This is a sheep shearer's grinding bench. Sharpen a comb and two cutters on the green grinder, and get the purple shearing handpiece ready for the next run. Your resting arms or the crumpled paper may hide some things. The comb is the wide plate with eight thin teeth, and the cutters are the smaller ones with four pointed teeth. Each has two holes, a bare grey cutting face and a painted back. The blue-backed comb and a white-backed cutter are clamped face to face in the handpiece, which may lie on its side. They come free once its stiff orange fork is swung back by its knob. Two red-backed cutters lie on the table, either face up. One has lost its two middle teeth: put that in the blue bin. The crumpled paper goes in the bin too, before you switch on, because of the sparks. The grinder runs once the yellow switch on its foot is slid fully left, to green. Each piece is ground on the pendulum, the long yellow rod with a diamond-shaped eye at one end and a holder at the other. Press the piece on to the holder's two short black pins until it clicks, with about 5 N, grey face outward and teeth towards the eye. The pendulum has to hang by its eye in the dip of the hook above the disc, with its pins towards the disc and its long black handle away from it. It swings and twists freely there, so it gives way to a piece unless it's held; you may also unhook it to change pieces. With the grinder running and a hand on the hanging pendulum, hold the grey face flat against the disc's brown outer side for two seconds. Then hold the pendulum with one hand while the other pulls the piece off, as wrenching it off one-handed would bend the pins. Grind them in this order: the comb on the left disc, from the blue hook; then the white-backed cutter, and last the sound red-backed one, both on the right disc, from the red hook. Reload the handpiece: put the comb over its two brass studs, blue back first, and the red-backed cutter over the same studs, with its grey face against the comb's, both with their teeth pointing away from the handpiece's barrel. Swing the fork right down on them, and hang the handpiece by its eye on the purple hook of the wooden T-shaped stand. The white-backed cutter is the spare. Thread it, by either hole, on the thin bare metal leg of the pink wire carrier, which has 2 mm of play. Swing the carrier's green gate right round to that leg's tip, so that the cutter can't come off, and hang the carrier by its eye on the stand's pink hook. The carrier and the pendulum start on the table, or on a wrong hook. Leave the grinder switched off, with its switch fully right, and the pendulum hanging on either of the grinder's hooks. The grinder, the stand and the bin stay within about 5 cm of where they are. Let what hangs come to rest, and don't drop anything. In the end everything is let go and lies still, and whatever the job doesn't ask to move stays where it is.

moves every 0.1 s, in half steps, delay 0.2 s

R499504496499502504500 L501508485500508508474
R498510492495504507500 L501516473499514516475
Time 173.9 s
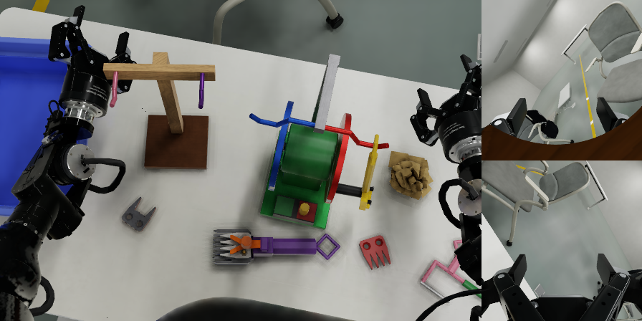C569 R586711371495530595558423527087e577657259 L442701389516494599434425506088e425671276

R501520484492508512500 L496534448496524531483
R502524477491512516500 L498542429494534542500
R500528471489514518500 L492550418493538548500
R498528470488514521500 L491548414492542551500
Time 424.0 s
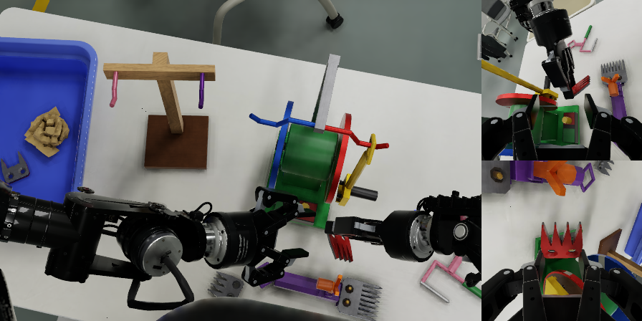C569 R540737310442578524420440500046e598652246 L524708300582554518515449585060e419647293

R535494471531450473490
R532494459528448476490
R530492455526448478490e529454494
R527492452527446480490
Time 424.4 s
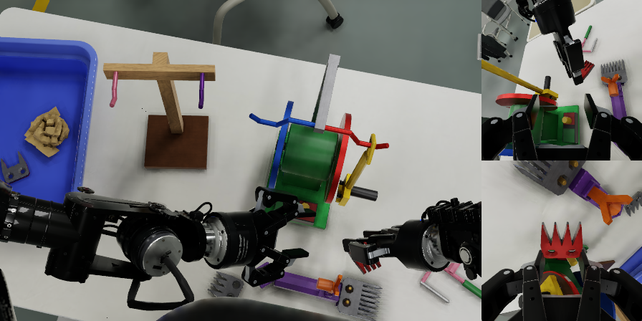C569 R547737304450583523418462458046e603646246 L524708300582554518515449585060e419647293

R523488451527444482490
R508492449524444487490
R498498447522444489490
R480510453520448490490
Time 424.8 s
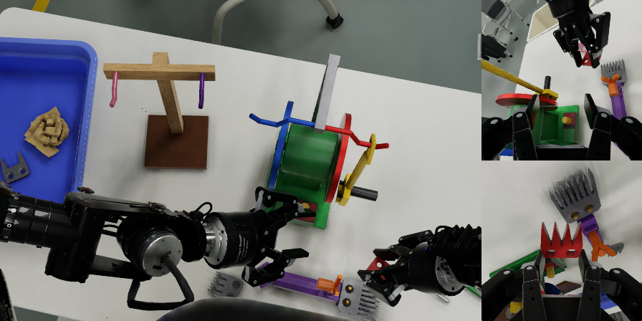C569 R551736293453586519438484423046e608639245 L524708300582554518515449585060e419647293

R471520459517452493490
R457536480512468498490
R454550497506484501490e458526543
R464544501502492500490e460520543
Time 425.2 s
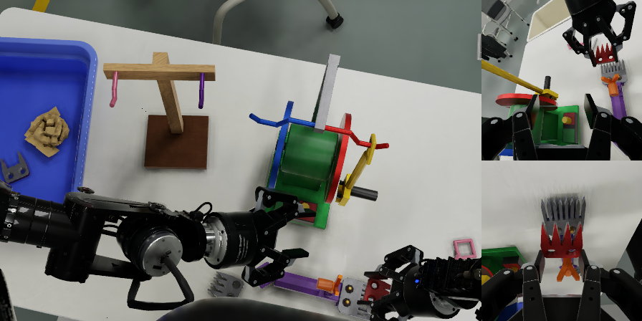C569 R547740283453587515468499405046e608638246 L524708300582554518515449585060e419647293

R475528507
R485512509
R494506499
hold
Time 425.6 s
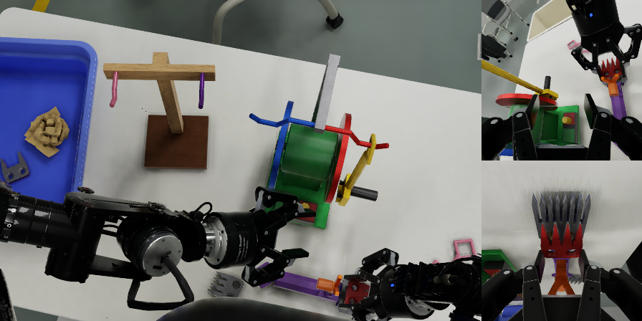C569 R541747283453587514473501404046e602642252 L524708300582554518515449585060e419647293

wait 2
R498504498
R498510500
R498514500
R498510500
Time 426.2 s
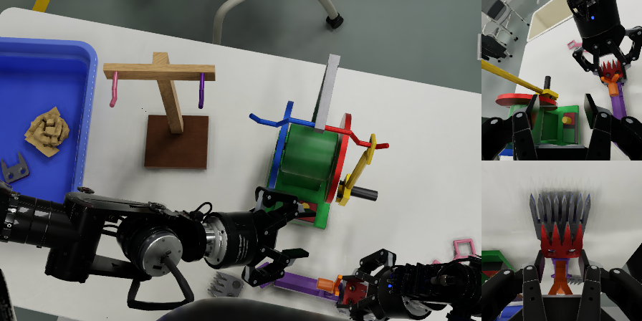C569 R541748283453587514473501404046e601642252 L524708300582554518515449585060e419647293

R498508498e489494516
R500508500e487492519
R499504506
R499504506
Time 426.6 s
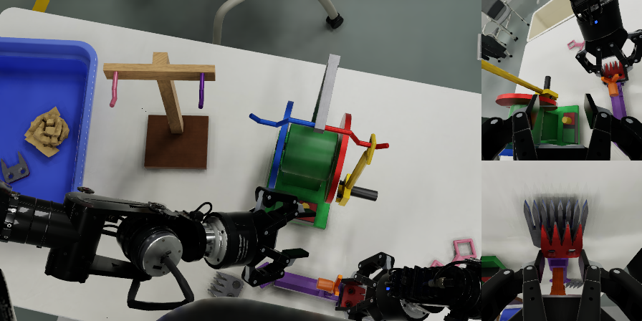C569 R541751282453587513473500404046e599643253 L524708300582554518515449585060e419647293

R501510504
R500514502
R500512498
R500506498e492498510
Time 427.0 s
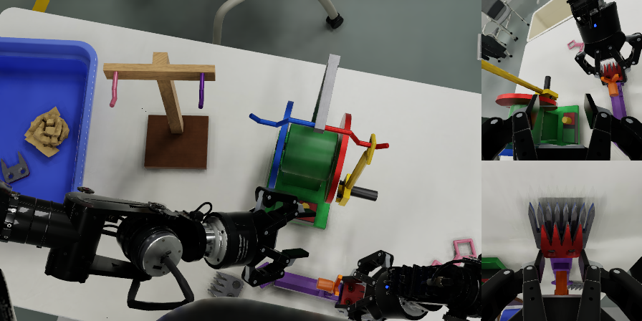C569 R541752284453587514473501404046e598643254 L524708300582554518515449585060e419647293

R500500500
R500500500500500500490
R500498500
hold
